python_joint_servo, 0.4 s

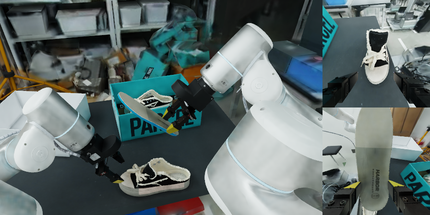R joints -65 105 8 129 -71 3 29, 555 -151 273, 2 68 -74, 100 -5 -2, 56. L joints 61 80 23 120 97 18 -34, 556 21 87, -7 -52 -85, -99 13 1, 83. Camera 1 4 761, 79 -19 -59, -23 -97 0
right.servo_j([-1.131, 1.832, 0.134, 2.260, -1.233, 0.060, 0.514])
right.gripper.move(0.056)
left.servo_j([1.066, 1.390, 0.395, 2.090, 1.697, 0.314, -0.587])
left.gripper.move(0.083)

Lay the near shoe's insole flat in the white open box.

right.servo_j([-0.790, 1.823, -0.004, 2.189, -1.128, 0.200, 0.360])
right.gripper.move(0.015)
left.servo_j([0.983, 1.571, 0.286, 2.145, 1.393, 0.365, -0.404])
left.gripper.move(0.084)
